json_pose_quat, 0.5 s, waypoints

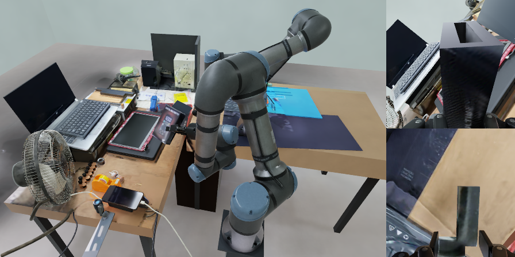R 238 -397 74, -1 -7 -100, 83 56 -5, 54. L 370 -40 150, 92 -27 -30, -40 -60 -69, 34. Camera 73 807 899, 17 -75 -64, -98 -22 0
{"right": {"position": [0.238, -0.397, 0.074], "rotation": [0.010, 0.467, 0.883, -0.033], "gripper": 0.054}, "left": {"position": [0.370, -0.040, 0.150], "rotation": [0.156, -0.688, 0.421, -0.571], "gripper": 0.034}}

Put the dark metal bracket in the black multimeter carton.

{"right": {"position": [0.276, -0.303, 0.210], "rotation": [0.115, 0.667, 0.707, -0.205], "gripper": 0.043}, "left": {"position": [0.371, -0.041, 0.150], "rotation": [0.156, -0.687, 0.420, -0.571], "gripper": 0.015}}
